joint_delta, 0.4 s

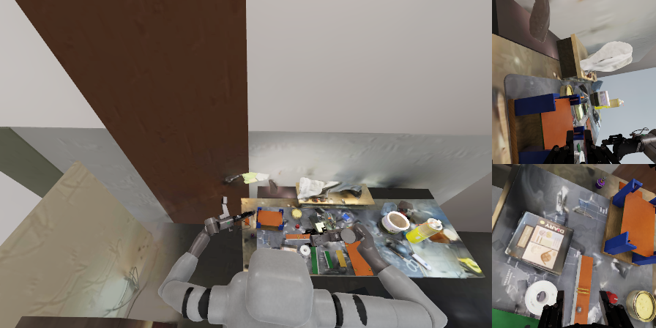R joints -9 79 -8 -111 13 -9 56, 339 -238 111, 17 60 -78, 92 19 34, 44. L joints -14 37 29 -92 -107 39 -5, 476 57 121, 46 -87 -20, -13 -29 95, 13. Camera -63 66 1197, 65 3 -76, 4 -100 -1

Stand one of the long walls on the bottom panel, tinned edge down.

R563506443462310335600499 L493507513203525390866509
